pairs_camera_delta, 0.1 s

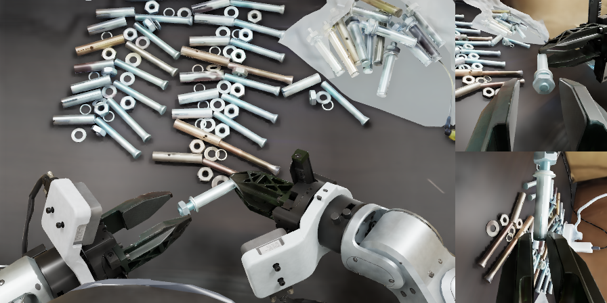R 15 32 694, -74 -28 61, -23 -75 -63, 10. L -53 57 678, 84 -46 30, 54 58 -61, 30. Camera 759, 0 -31 -95

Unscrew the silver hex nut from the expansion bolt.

R: position x=-3 y=+0 z=-2 rotation rx=+0.1 ry=-0.7 rz=-0.2 grip=-10 | L: position x=+3 y=+3 z=+0 rotation rx=+29.6 ry=-15.9 rz=+11.1 grip=-1
